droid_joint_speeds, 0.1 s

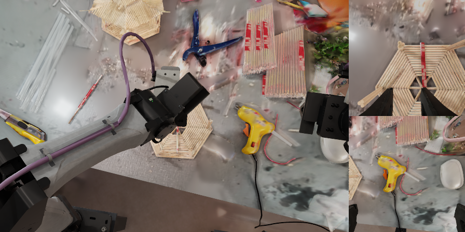R joints -13 75 90 -80 -7 -12, 274 -271 311, 44 2 -90, 1 -100 -2, 90. L joints -41 94 63 -40 -21 -43, 309 42 125, 47 6 -88, 11 -99 -2, 26. Camera 57 -20 835, 31 5 -95, 15 -99 0

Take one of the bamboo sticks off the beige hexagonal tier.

[0.00, 0.00, 0.00, 0.00, 0.00, 0.00, 0.00, -0.05, 0.10, 0.03, 0.07, -0.03, -0.04, 0.73]
